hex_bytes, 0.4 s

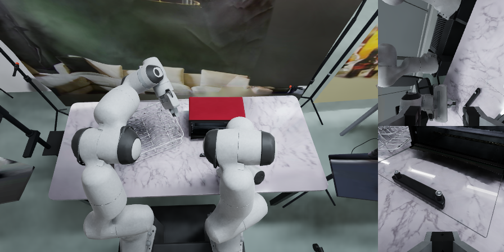R 215 1197 453, -37 75 55, 84 1 54, 0. L -71 905 591, 41 60 -68, -31 80 52, 40. Camera 1241, 0 87 50, 100 0 0

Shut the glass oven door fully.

7B881B8867FE801809FFF8008008008008008007B9
